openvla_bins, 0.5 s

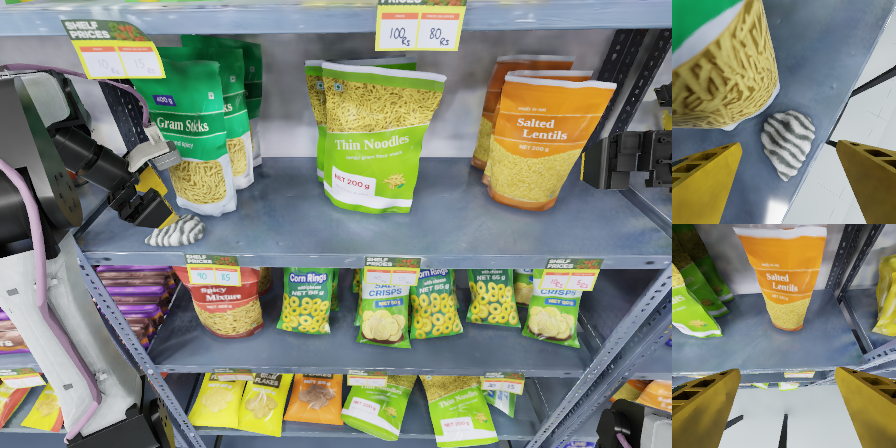R 386 -72 450, 4 -8 100, 100 3 -3, 94. L -308 -38 624, 49 44 75, 52 55 -66, 94. Camera 427, -1 -79 -62

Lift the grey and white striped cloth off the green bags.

128 128 128 128 128 128 255 122 130 138 125 137 145 255
